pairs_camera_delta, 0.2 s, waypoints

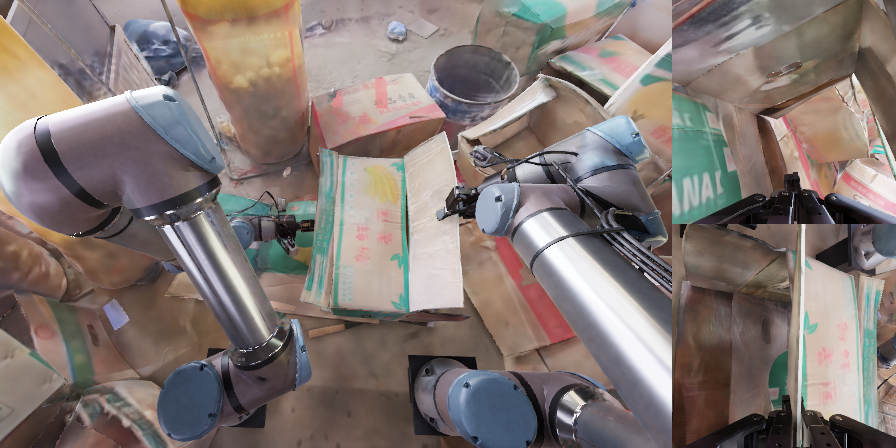R 246 -21 629, -56 32 76, -82 -29 -49, 5. L -14 3 866, 98 -4 22, 21 -10 -97, 0. Camera 945, -1 -42 -91

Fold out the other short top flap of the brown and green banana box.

R: position x=+0 y=+0 z=+0 grip=-5 | L: position x=+5 y=+17 z=-17 rotation rx=+1.6 ry=+10.7 rz=+5.4 grip=-1
